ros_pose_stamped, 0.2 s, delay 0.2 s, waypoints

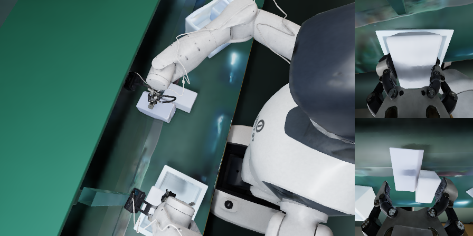R 490 -126 123, 20 1 -98, -1 -100 -1, 120. L 316 280 200, 20 -2 -98, -13 -99 0, 85. Camera 285 204 1091, 8 -26 -96, -95 -30 0
right_pose: {position: {x: 0.4900, y: -0.1260, z: 0.1227}, orientation: {x: -0.995, y: 0.004, z: -0.099, w: 0.005}}
right_gripper: {position: 0.1200}
left_pose: {position: {x: 0.3160, y: 0.2802, z: 0.2003}, orientation: {x: 0.993, y: -0.067, z: 0.100, w: 0.006}}
left_gripper: {position: 0.0854}

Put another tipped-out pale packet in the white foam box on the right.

right_pose: {position: {x: 0.4991, y: -0.1095, z: 0.1138}, orientation: {x: -0.995, y: 0.008, z: -0.100, w: 0.008}}
right_gripper: {position: 0.1198}
left_pose: {position: {x: 0.3061, y: 0.3102, z: 0.2011}, orientation: {x: 0.993, y: -0.064, z: 0.101, w: 0.006}}
left_gripper: {position: 0.0750}
